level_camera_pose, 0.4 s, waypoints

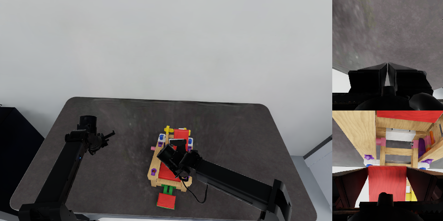R 74 717 375, 9 71 70, -100 4 8, 64. L -290 726 417, -4 90 43, -88 17 -45, 0. Camera 886, 1 75 66, 100 -2 0
R519679344509571570400504508064 L427681354496590543412517455000

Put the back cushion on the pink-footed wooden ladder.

R515681349512564576401502514023
